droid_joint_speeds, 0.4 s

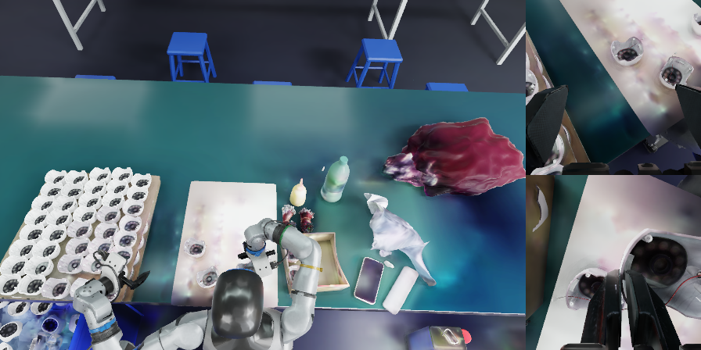R joints -111 -34 100 14 16 -55 73, 215 -33 116, -22 -9 -97, -36 93 0, 4. L joints 50 70 90 -6 -41 48 -84, 169 334 232, 70 -43 -57, -51 -86 2, 82. Camera -148 -29 1180, 57 -1 -82, 1 -100 2

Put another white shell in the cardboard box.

[-0.01, -0.01, 0.01, -0.01, 0.00, 0.02, -0.01, 1.00, 0.00, 0.00, 0.00, 0.00, 0.00, 0.00, 0.00, 0.00]
